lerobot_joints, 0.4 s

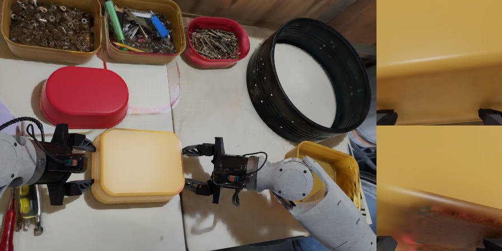R joints -116 -34 82 -126 -4 4 44, 272 -108 31, 25 70 -67, 94 -1 34, 57. L joints 99 -41 -77 -115 3 7 -66, 285 103 27, 7 -72 -70, -98 7 -17, 57. Camera 152 203 720, 28 -42 -86, -12 -91 41
{"right_j1.pos": -116.2, "right_j2.pos": -34.2, "right_j3.pos": 81.9, "right_j4.pos": -125.6, "right_j5.pos": -3.5, "right_j6.pos": 3.9, "right_j7.pos": 44.4, "right_grip.pos": 72, "left_j1.pos": 99.4, "left_j2.pos": -41.3, "left_j3.pos": -76.7, "left_j4.pos": -114.6, "left_j5.pos": 2.7, "left_j6.pos": 7.0, "left_j7.pos": -66.0, "left_grip.pos": 72}

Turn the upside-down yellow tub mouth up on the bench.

{"right_j1.pos": -117.6, "right_j2.pos": -32.1, "right_j3.pos": 87.9, "right_j4.pos": -132.4, "right_j5.pos": 1.4, "right_j6.pos": 9.0, "right_j7.pos": 47.5, "right_grip.pos": 71, "left_j1.pos": 98.2, "left_j2.pos": -39.9, "left_j3.pos": -79.7, "left_j4.pos": -121.2, "left_j5.pos": -0.5, "left_j6.pos": 13.4, "left_j7.pos": -69.0, "left_grip.pos": 71}
